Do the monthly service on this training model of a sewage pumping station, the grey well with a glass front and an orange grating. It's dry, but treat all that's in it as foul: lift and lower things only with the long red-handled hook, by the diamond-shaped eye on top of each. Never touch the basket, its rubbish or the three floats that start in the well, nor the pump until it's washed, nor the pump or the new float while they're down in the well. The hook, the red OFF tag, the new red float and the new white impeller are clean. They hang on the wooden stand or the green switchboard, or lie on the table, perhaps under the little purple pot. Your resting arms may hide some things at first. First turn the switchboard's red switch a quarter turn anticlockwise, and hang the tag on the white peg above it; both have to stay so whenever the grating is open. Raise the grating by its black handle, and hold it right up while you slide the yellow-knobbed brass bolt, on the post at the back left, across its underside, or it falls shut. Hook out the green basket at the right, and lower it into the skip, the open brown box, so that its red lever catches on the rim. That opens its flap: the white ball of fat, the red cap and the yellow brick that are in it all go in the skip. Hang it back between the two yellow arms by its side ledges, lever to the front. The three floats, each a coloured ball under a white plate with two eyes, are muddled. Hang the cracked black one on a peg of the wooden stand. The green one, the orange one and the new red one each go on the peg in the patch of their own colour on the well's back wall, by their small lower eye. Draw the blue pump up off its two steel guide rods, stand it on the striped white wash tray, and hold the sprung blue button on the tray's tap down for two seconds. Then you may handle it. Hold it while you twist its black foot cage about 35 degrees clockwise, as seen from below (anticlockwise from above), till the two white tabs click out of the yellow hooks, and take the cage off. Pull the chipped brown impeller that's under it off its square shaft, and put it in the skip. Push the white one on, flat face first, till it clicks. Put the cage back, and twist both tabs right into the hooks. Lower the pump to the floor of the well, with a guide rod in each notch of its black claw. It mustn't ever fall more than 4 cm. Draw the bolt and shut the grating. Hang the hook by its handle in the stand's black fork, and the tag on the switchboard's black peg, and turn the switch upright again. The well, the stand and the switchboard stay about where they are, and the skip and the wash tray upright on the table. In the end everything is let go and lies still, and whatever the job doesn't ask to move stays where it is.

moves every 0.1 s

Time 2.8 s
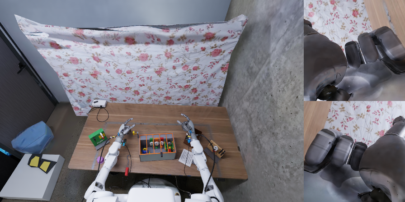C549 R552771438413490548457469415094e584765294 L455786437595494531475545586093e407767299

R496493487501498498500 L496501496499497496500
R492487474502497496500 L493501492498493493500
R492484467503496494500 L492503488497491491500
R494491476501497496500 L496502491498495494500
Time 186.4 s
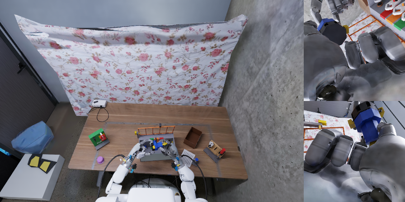C549 R508747368411454498512481403033e559772245 L495751365597522506489520597075e418767239

hold
L500500500500500500460
L500500500500500500460
L500500500500500500460
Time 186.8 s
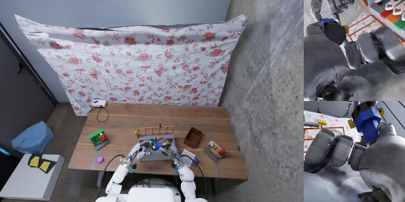C549 R508747368411454498512481402033e559772245 L495750365597522506489520597050e418767239

L500500500500500500460
L500500500500500500460
L500500500500500500460
L500500500507499502490
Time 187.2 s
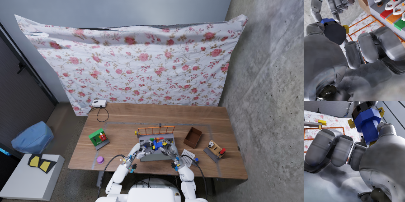C549 R508747368411454498512481402033e559772245 L495750365597522506489520597050e418767239

L500499501515497504490
L500501501518496504490
R499502500 L501503501517497503490
R500502500 L501502501517497503490
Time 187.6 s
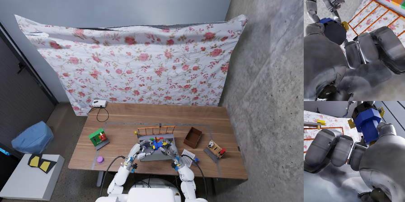C549 R508746368411454498512482402033e559772246 L495750365596524517484493598050e418768240

L500502501518497503490
L500502501518497503490
L501502502518497503490
L501501502517497503490
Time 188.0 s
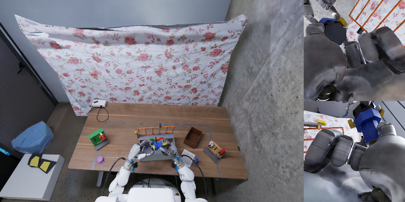C549 R508746368411454498512482402033e559772245 L494750366593522528480467592050e418770245

L501501501517497503490
L501501501510498501490
L501500501503500500490
hold
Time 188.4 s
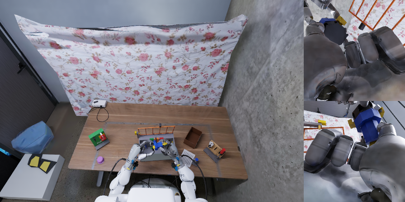C549 R508746368411454498512481402033e559772245 L495750366592520533479456587050e419772248

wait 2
L492501498
L484503496
L472507497500499503490
L466512498498499506490
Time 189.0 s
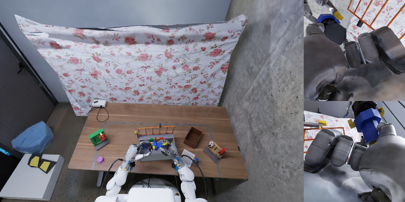C549 R508747368411454498512481403033e559772245 L489750365593519533479455587050e416771248

L473512500498499506490
L477516503497499511490
L475520507495498516490
L471523511494497519490
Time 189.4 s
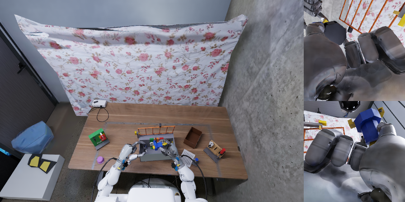C549 R508747368411454498512481403033e559772245 L478758368587538533486456589050e407766247

L472523511495498519490
L474525512495498519490
L474526513495498519490
L484516507497499511490
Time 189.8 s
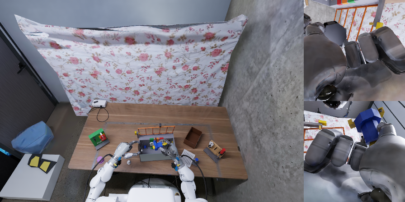C549 R508747368411454498512481403033e559772245 L470767372575558531494459591050e400762248

L485516508497499511490
L483524511495499515490
L486517510497499512490
L487516510497499512490
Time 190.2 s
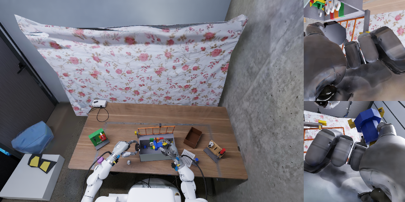C549 R508747368411454498512481403033e559772245 L464775376563572529499463593050e395760250

L484524512495498515490
L487516510497498511490
L489516510497499511490
L487524512495499516490
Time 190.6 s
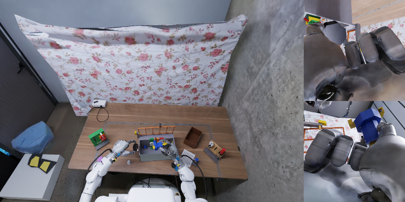C549 R508747368411454498512481403033e559772245 L458784380547584526504469595050e392759254

L490516509497499511490
L492515509497500511490
L489524512495499515490
L487527515495499518490
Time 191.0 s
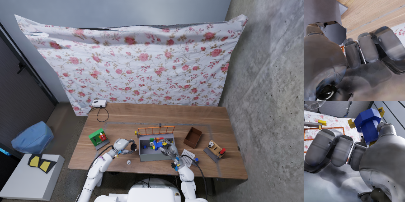C549 R508747368411454498512481403033e559772245 L453792385529593522508475597050e389758260

L490526514495499518490
L491525513494499518490
L493524512494499517490
L494522512494499517490
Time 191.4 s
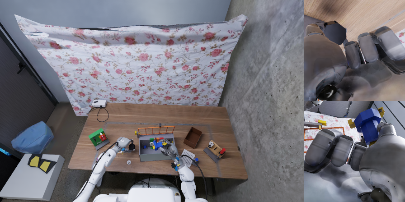C549 R508747368411454498512481403033e559772245 L449802390507599516511484598050e387757269

L495522511494499518490
L496521511494498518490
L497520510494498517490
L499518508494499517490
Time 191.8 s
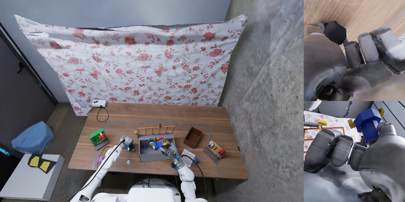C549 R508747368411454498512481403033e559772245 L446810394480598508511494599050e389759280

L499516507494499517490
L502518505496499512490
L503518503498500506490
L501518500498500503490
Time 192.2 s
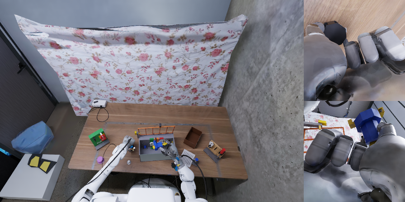C549 R508747368411454498512481403033e559772245 L445818396463593503510501600050e393761289

L499515500
L499511500499499502490
L499510499
L500509500
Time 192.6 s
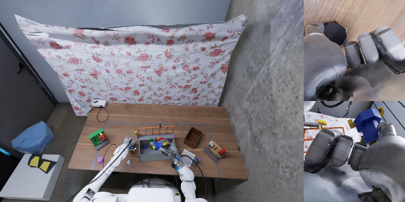C549 R508747368411454498512481403033e559772245 L445821396461592502509502600050e394762290

L499509500
L499509500
L499508499
L499506499
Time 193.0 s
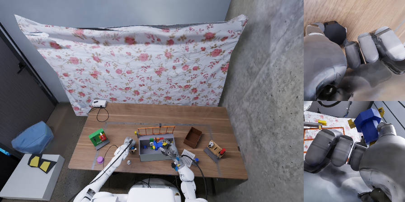C549 R508747368411454498512481403033e559772245 L446824396461592502509502600050e395763290

L498503499
L498503499
L499502499
L499502499
L499502499
L499502499
L499501499
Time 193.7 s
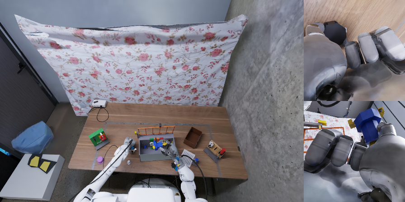C549 R508747368411454498512481403033e559772245 L445824396461592501509502600050e395763289

hold
hold
L500501499500500500523
L500501500500500500523
L500501500500500500519
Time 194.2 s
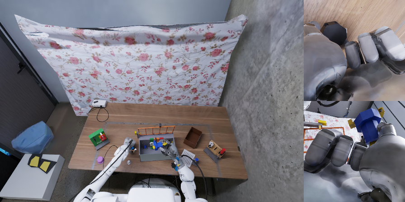C549 R508747368411454498512481403033e559772245 L445825396460592501509502600065e395763289

L500499500
hold
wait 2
L501482500500501498500
L501464499500500497500
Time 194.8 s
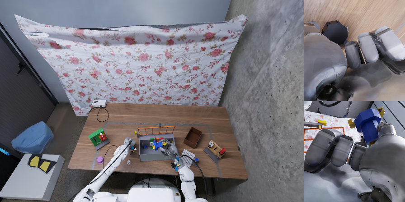C549 R508747368411454498512481403033e559772245 L446821395462593500509504599066e394762288

L501463498502500490500
L504473494503500484500
L500483488502498483500
L502484487502498482500
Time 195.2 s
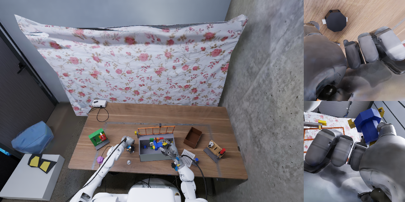C549 R508747368411454498512481403033e559772245 L448812393481598502509500600066e389759283

L503483488502498482500
L502483488502498482500
L503482488502498482500
L504482488501497482500
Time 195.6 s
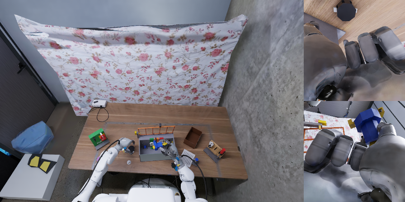C549 R508747368411454498512481403033e559772245 L452804387511599503507496600066e388758271

L506480489501497482500
L507479489502497482500
L507478488502497482500
L508478487501497481500
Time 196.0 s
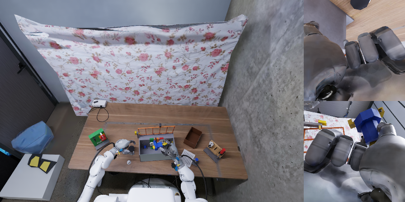C549 R508747368411454498512481403033e559772245 L456795382537593505502494600066e390759262

L509477488501496481500
L510477489501496482500
L512476488501497482500
L513475488501497481500
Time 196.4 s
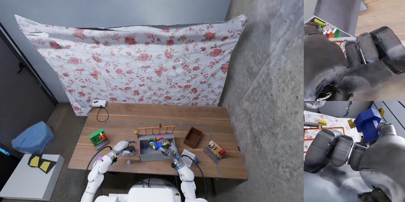C549 R508747368411454498512481403033e559772245 L461785378560580508496494600066e395761254

L513475488500496481500
L514475489500496481500
L515474489500497481500
L516474489499497481500
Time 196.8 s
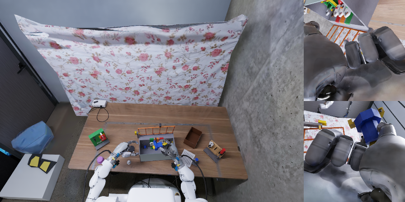C549 R508747368411454498512481403033e559772245 L466774373579561510489497599066e402763246

L518474488498497482500
L519474489498497481500
L520474489498497481500
L520475489498498481500
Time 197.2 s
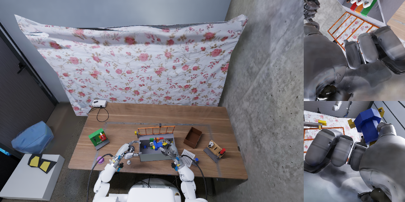C549 R508747368411454498512481403033e559772245 L473763369591539512485504599066e410765240

L520475490497499481500
L520476491497499480500
L521477492497499480500
L521479492496500481500
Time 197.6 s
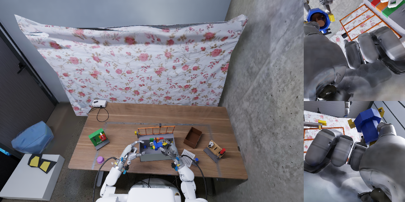C549 R508747368411454498512481403033e559772245 L480754366598514512486513598066e418765236

L518485495497500487500e511500495
L513492497498500492500
L510496498499501495500
L509496499499501496500
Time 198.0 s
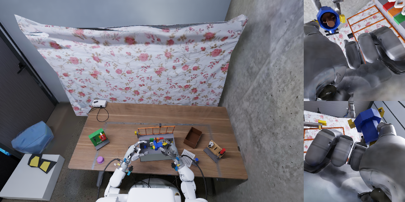C549 R508747368411454498512481403033e559772245 L485751364599504512488517598066e421766234

L508496500499500497500
L507496501499500497500
L507495500500500496500
L505497500
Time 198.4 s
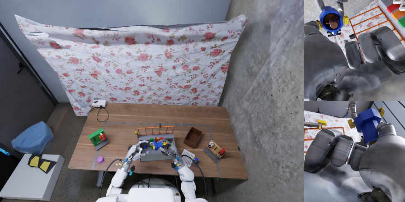C549 R508747368411454498512481403033e559772245 L488749364599500512489518598066e423766234

L503499500
hold
hold
hold
L500500501500500500464
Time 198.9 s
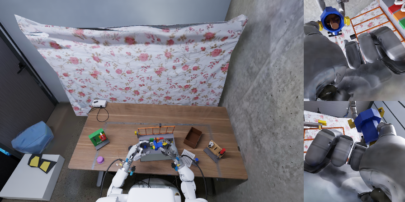C549 R508747368411454498512481403033e559772245 L488749364599499512489518598057e424766234

L500500501500500500464
L500501500500500500485
L500501500
hold
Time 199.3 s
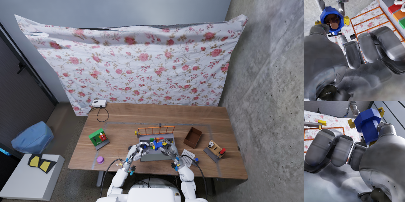C549 R508747368411454498512481403033e559772245 L488749364599499512489518598030e424766234

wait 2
L506499502
L510498503
L512496503
L510496502500500500500
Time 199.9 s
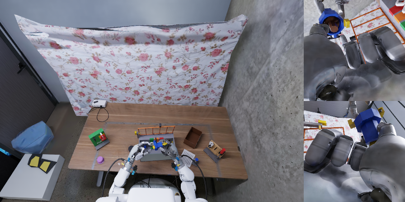C549 R508747368411454498512481403033e559772245 L492749365599500512488519598030e425767235

L508496501
L507496501
L507496502
L508496502
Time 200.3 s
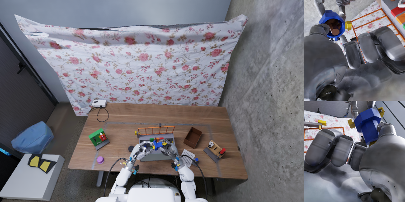C549 R508747368411454498512481403033e559772245 L495749366599500512488519597030e426768236

L507496501
L504497500
L501498500
hold
